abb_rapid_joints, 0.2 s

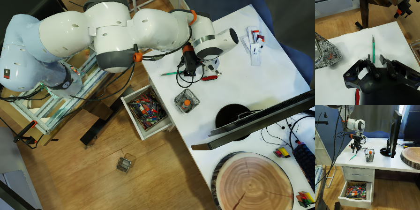R joints 37 58 15 -79 -13 104 8, 372 431 44, -35 -38 -85, -74 67 1, 41. Camera 526 42 1038, -13 16 -98, 78 63 0
MoveAbsJ [37.1,58.0,15.3,-79.0,-12.6,103.9,8.2], vmax, fine, tool0;
g_MoveTo 40.8;

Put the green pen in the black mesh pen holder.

MoveAbsJ [37.1,58.7,15.0,-80.6,-13.0,107.3,8.5], vmax, fine, tool0;
g_MoveTo 39.9;
